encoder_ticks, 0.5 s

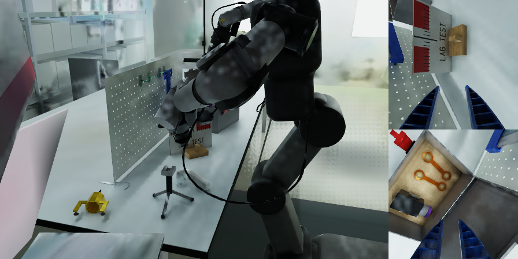R joints -15 -107 25 -101 71 -52 -21, 361 -444 251, 24 14 -96, 86 43 28, 22. L joints -27 73 -52 -110 -70 -29 44, 320 116 138, 17 -74 -65, -54 48 -69, 39. Camera -49 1175 575, 27 -90 -34, -96 -29 0
1875,829,2333,894,2857,1454,1810,22,1735,2875,1453,801,1248,1715,2545,39

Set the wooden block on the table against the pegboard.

1636,1203,2471,1098,3096,1172,1479,21,1525,2724,1295,702,676,1528,2403,40
